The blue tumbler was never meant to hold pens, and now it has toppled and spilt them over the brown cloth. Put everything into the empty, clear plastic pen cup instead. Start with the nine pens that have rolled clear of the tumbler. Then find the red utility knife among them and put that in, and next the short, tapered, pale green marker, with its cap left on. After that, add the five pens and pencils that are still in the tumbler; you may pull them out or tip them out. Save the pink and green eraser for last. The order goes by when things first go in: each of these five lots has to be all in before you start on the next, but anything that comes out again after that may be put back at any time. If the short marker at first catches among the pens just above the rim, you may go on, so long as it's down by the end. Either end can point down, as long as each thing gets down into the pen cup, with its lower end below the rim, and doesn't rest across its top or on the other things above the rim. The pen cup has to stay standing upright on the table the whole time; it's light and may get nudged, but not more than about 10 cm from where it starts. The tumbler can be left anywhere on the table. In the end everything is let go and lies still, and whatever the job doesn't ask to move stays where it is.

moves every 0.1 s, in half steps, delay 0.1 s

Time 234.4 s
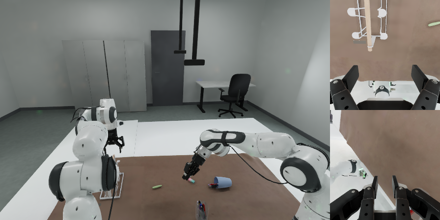C521 R526693457441575469561566544030e627608382 L417665477505599485599497511088e428609370

R429536567472540474500
R429538567472540474500
R429542567472540476505
R429544567472540476505
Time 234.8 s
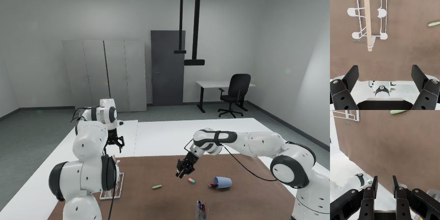C521 R517695463442576471574564518030e622611389 L417665477505599485599497511088e428609370

R429546567474540476506
R431548567474540476500
R431552567474540476500
R433554566474540476500
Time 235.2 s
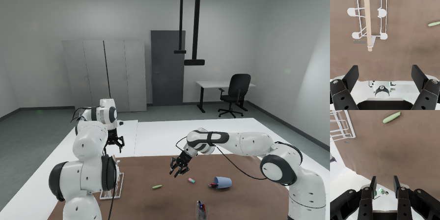C521 R508698470442577473581558491036e616616396 L417665477505599485599497511088e428609370

R435558566474540476500
R437560566473542478500
R441564566473542478500
R443566564475542478500
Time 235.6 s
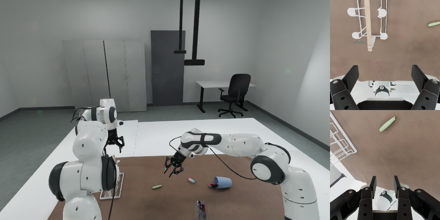C521 R499702476442577474580548464036e610621402 L417665477505599485599497511088e428609370

R446570562475542478500
R448572559475542478500
R450574557475542478500
R454576555475542478500
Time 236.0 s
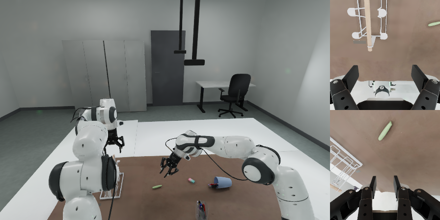C521 R492708481442578476572535440036e604628407 L417665477505599485599497511088e428609370

R456578553475542478500
R458580551475544478500
R463582548475544478500
R465584544477544478500
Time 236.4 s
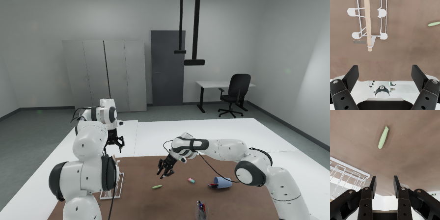C521 R487715486443579478558520421036e599634411 L417665477505599485599497511088e428609370

R469592540477544480500
R473594538479540483500
R478582533483530485500
R484576527489518489500
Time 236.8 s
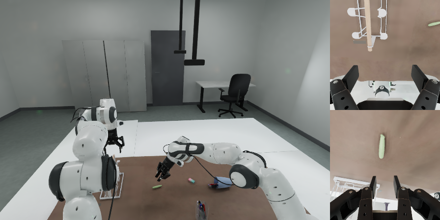C521 R483724489444581480540505408036e595640413 L417665477505599485599497511088e428609370

R486568523494510494500
R489564519498506494500
R489560517498504496500
R489554515
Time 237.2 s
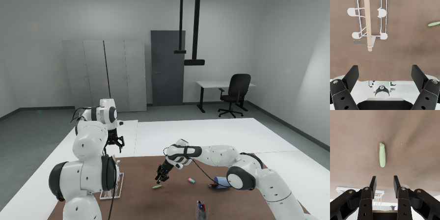C521 R483730490445581481534501406036e593643415 L417665477505599485599497511088e428609370

R489550513
R489548513
R487548513498502498500
R487548513
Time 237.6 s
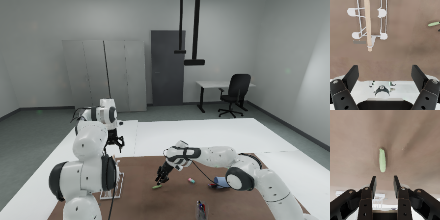C521 R483734491446582481533501406036e592645415 L417665477505599485599497511088e428609370

R487542513
R485536511
R485532511
R487528511
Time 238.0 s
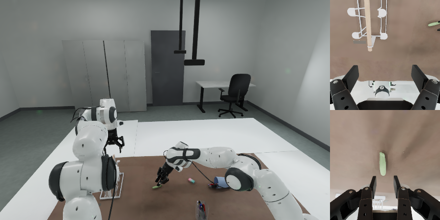C521 R483736491446582482533500405036e591646416 L417665477505599485599497511088e428609370

R487528511
R487530511
R489528509
R489520509
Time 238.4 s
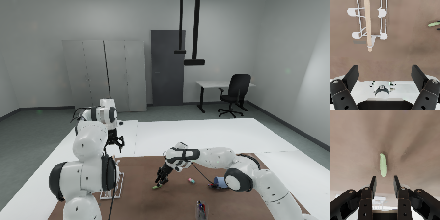C521 R482737491446582481532500405036e591647416 L417665477505599485599497511088e428609370

R493508508
R498498504
R502492500
R504492496
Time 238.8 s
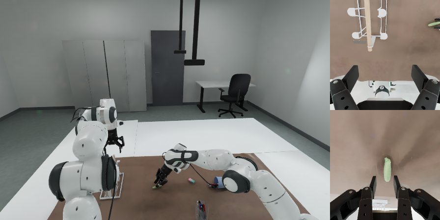C521 R481740493446582482532500405036e589651417 L417665477505599485599497511088e428609370

R506494494
R506496494
R506498494
R504496494
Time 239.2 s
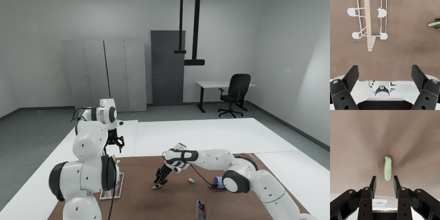C521 R481740493446582481532500405036e589651417 L417665477505599485599497511088e428609370

R504496494
R504496496
R504496496
R504498496
R504500496
R504502496
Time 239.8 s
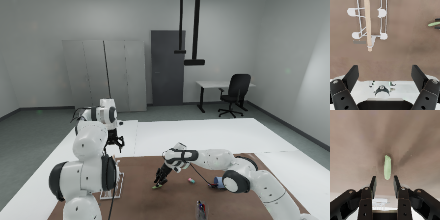C521 R481739493446582481532500405036e590650417 L417665477505599485599497511088e428609370

R504502496
R504502496
hold
hold
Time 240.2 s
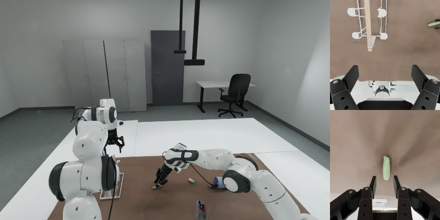C521 R481739492446582481532499405036e590650417 L417665477505599485599497511088e428609370

hold
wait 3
R498508504
R498516504
R498522504
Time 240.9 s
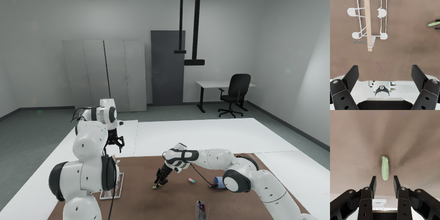C521 R481739492446582481532499405036e590649417 L417665477505599485599497511088e428609370

R498522504
R498524504
R498526502
R496524502
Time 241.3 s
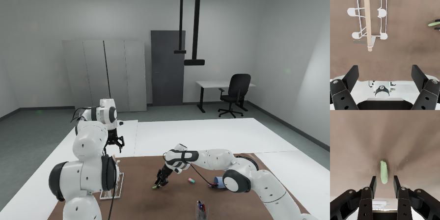C521 R482741492447582481532498405036e590649417 L417665477505599485599497511088e428609370

R494520502
R492514503
R490510503
R490508505
